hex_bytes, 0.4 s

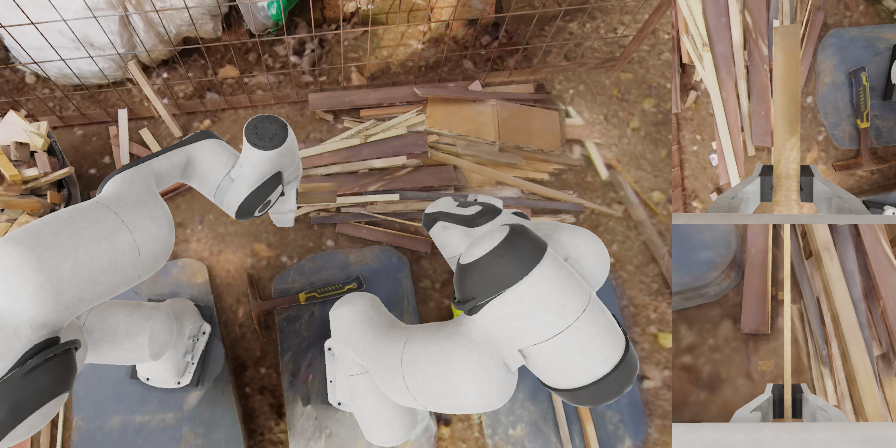R 340 1019 208, -8 98 16, 20 -14 97, 4. L -112 842 279, -1 100 0, 4 0 -100, 20. Camera 1098, 0 97 23, 100 0 0

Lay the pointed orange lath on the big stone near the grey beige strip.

6027A96B184E7DC95AFFF800800800800800800FFF
